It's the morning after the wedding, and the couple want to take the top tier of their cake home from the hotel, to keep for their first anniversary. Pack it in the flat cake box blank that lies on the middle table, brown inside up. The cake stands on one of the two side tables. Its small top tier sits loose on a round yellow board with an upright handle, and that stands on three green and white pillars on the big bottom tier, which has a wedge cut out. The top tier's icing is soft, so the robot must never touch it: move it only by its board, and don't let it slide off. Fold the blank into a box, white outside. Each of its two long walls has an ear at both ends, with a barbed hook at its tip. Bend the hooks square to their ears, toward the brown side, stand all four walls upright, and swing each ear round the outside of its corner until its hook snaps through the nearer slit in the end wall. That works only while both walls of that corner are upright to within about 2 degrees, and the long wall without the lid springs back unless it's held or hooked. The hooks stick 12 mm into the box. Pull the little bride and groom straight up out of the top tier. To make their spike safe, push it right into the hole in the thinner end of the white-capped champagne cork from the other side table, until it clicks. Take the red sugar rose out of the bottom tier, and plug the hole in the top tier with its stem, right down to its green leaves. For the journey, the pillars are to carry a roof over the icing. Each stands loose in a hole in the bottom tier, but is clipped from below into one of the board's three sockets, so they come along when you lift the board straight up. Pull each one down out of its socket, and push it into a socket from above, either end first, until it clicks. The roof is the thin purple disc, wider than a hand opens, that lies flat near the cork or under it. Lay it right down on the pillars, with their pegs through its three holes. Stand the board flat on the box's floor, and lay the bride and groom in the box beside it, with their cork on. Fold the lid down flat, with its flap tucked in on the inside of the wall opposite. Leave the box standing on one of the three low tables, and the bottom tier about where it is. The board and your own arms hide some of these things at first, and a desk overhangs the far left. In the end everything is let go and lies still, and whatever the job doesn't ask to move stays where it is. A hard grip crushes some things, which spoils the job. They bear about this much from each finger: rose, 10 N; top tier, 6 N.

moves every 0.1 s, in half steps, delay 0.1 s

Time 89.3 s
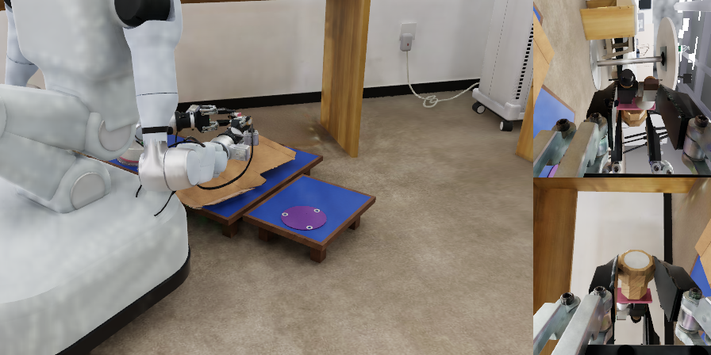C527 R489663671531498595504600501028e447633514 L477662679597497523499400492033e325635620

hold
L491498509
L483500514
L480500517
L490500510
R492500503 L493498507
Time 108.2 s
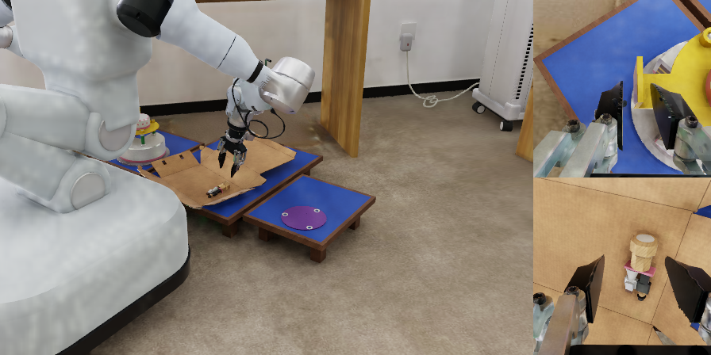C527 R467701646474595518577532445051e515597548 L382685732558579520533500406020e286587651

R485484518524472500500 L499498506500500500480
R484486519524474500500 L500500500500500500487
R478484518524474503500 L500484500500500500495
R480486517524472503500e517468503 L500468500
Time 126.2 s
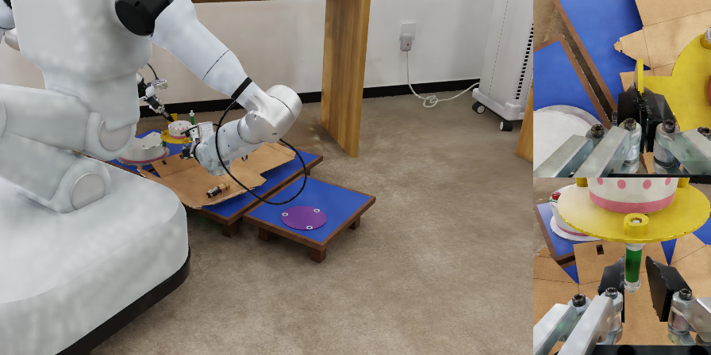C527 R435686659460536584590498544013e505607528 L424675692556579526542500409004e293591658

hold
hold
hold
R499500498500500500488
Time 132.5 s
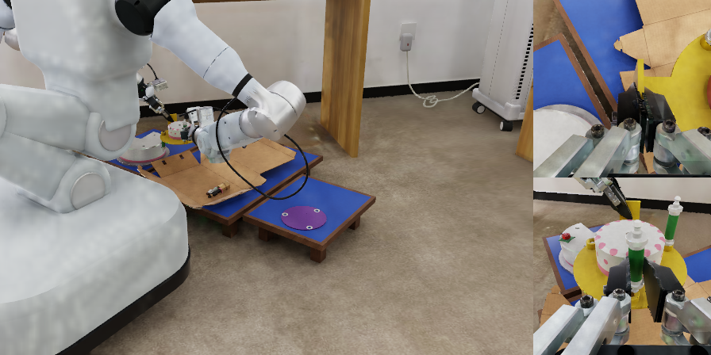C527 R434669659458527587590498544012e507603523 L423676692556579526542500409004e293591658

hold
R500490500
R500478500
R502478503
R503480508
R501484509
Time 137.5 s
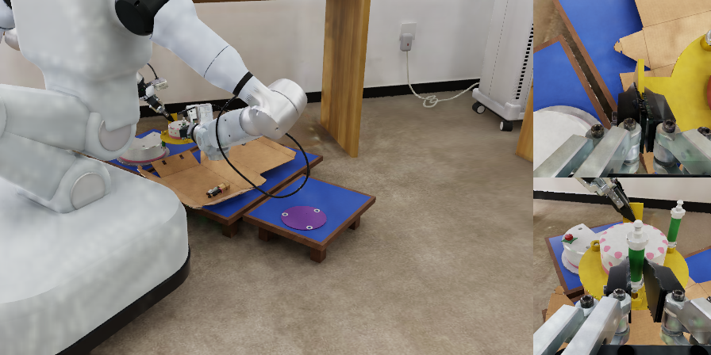C527 R434667659458528586590498544011e508602522 L424675692556579526542500409004e293591658

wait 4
R498502501
R497504500
R497506500
R499510498
R499510498
R498512497
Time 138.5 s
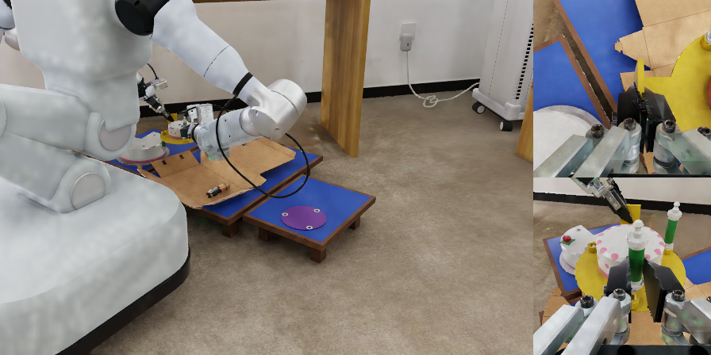C527 R434667659459528587590497543011e507602523 L424675692556579526542500409004e293591658

R495514496
R495518496
R494514495
R494508495
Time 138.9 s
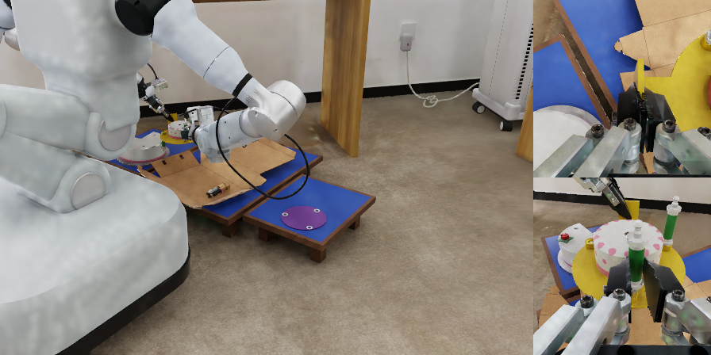C527 R434668660459527587590497543011e507603523 L423675692556579526542500409004e293591658

R494508495
R494506495
R494506495
R495508493
R497506495
R498506497
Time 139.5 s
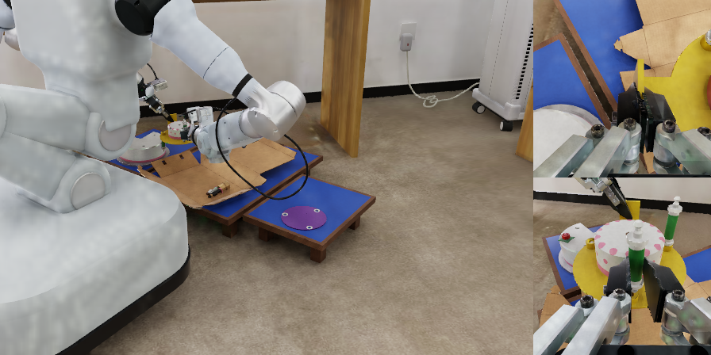C527 R434669659459527587590497544011e507603523 L423676692556579526542500409004e293591658

R499504498
R499504498
R499504498
R499504498
hold
R502496503
R502494503
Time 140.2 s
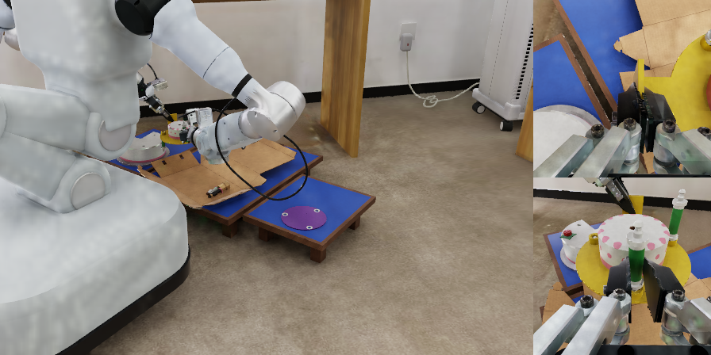C527 R433670659458528586590498544011e507604523 L424675692556579526542500409004e293591658

R502496503
R501496502
R501502502
R501510502
R501516502
R500520500 Le504484517
R500516497 Le504484517
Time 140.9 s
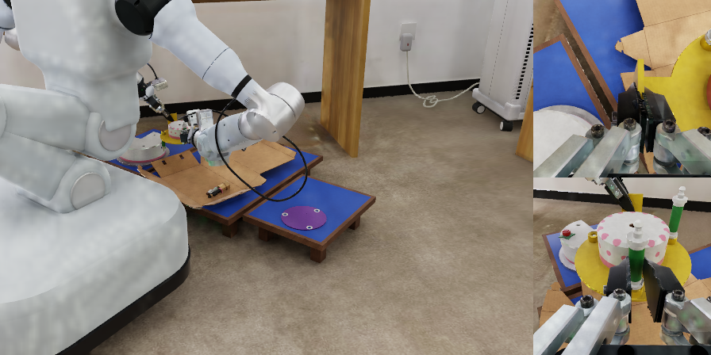C527 R434671660458527587590497544011e506604524 L423675693556579526542500409004e293590659

R500510497
R502508496497500500514 L502500496
R500508497497500500511 L502500496
R500508497499500498509
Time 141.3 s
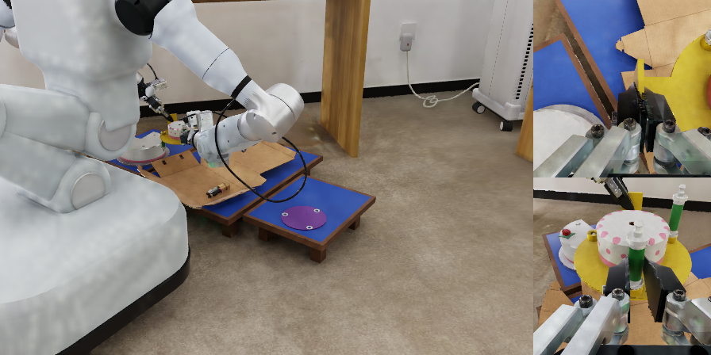C527 R433672659458528587590498544020e506605524 L424675692556579526542500409004e293589660

hold
L498502504
L496500505
L497500502
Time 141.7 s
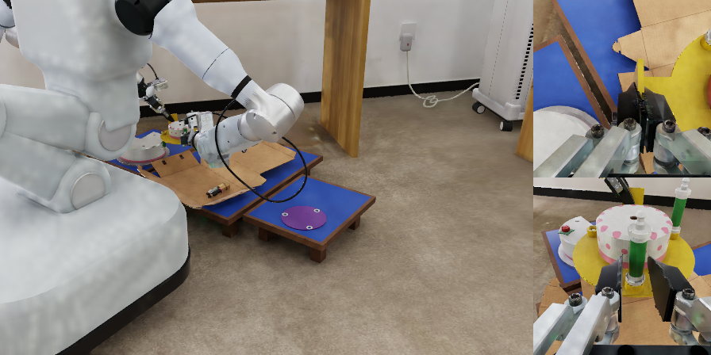C527 R434673659458528587590497544021e506604523 L424675692556579526542500409004e293589660

R510492476500500500507 L498502501
R523486452500500500507
R530496459497508500513 L526500516500488500497
R527506479497514500510 L554500531500476500497e554556518
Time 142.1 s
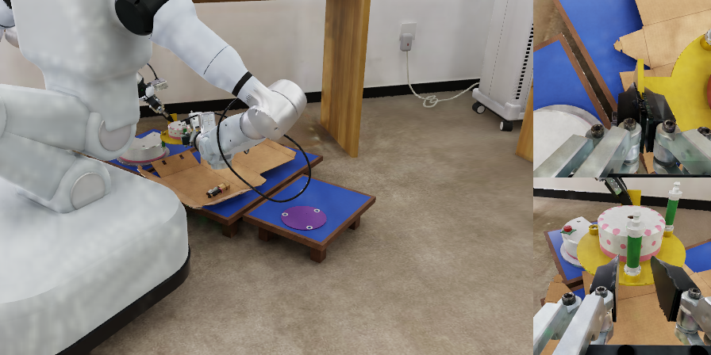C527 R438671653461528588591497542030e507602520 L424676694554579528545500411004e296591661

R513504491498512501507 L557496526499480498497e555546522
R515510511497518500500 L552498529500480500497
R519514531497526500500 L556502534501474502497
R508510529498522501500 L555498525500478500497
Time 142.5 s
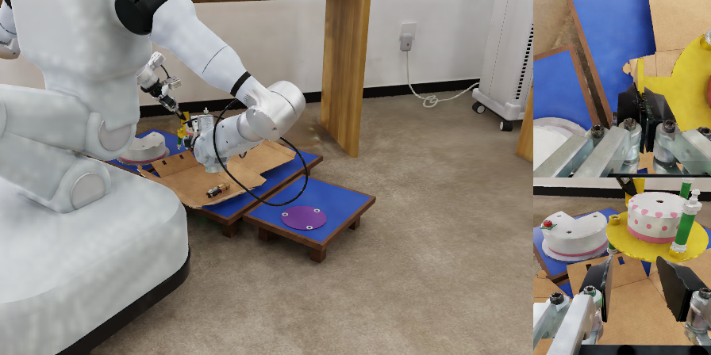C527 R442674655474530592596498528037e505603518 L436676700549579537560500420004e308601664

R508512529498522501500 L552498529499478498497e567524526
R517518534497526500500 L555500537500474500497e582520533
R511514529497522500500e465540505 L552496532503478500497
R511514529498522501500e461542508 L553500526500478500497
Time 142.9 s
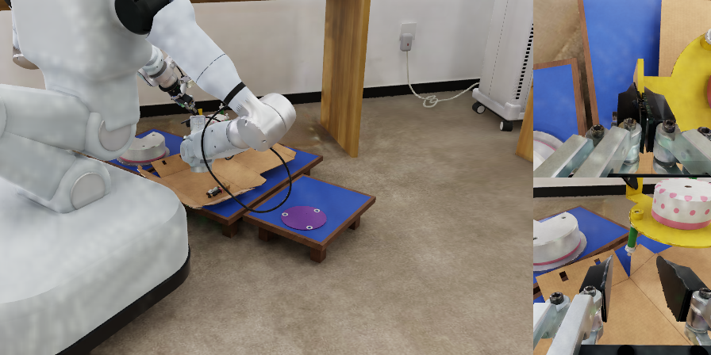C527 R445677661489532594599498513037e500611521 L447675706542579544573500431004e323609667

R519516533498528501500 L555504532500474500497e589522515
R512514531497522500500 L552498532500478500497e578506521
R511516534497524500500 L524498520501490502497
R522520541497532500500 L503500508
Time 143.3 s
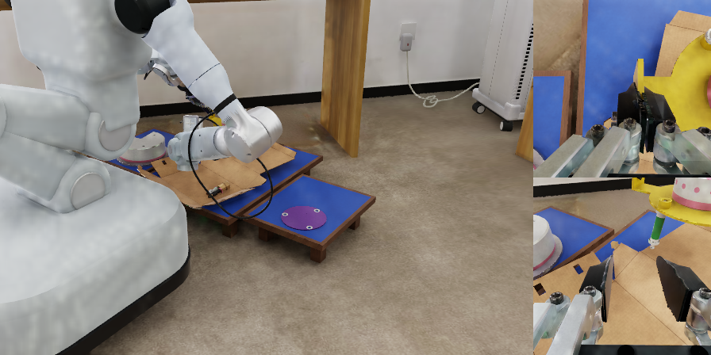C527 R450680667506534594600498494037e491619524 L455675711536579549582499442004e336612669

R518520546497532502500
R517518544497530502500 Le498480518
R512512528497518500500 Le499476523
R507508524499510498500 L500498503
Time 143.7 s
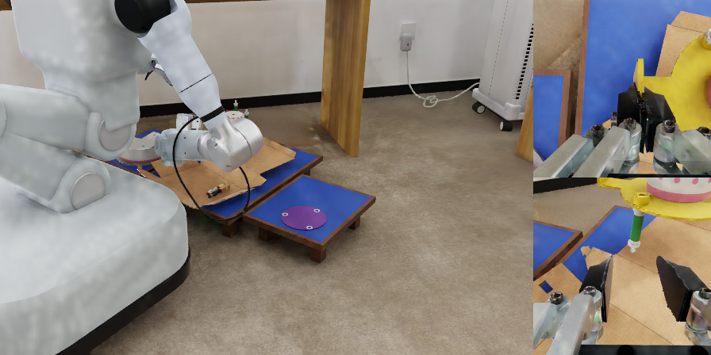C527 R453684675524536590597498475037e482627531 L455675711535579550582500442004e336611671

R516508526499510498500
R514504530500510500500e471518521
R512500521500508500500e478512511 Le500480517
R510502515 Le501478519
